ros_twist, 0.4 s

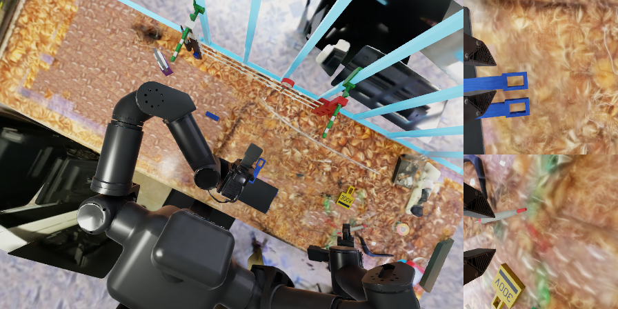R 258 -554 72, 40 -32 -86, 75 66 10, 41. L 271 -51 61, 23 -9 -97, -3 -100 9, 32. Camera 295 32 996, -1 -1 -100, 52 -86 0

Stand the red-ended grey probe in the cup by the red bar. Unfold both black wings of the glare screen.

right_twist: {linear: {x: -0.004, y: -0.027, z: -0.019}, angular: {x: -0.04, y: 0.07, z: 0.07}}
right_gripper: {position: 0.041}
left_twist: {linear: {x: -0.004, y: -0.010, z: -0.017}, angular: {x: 0.08, y: 0.04, z: 0.07}}
left_gripper: {position: 0.033}
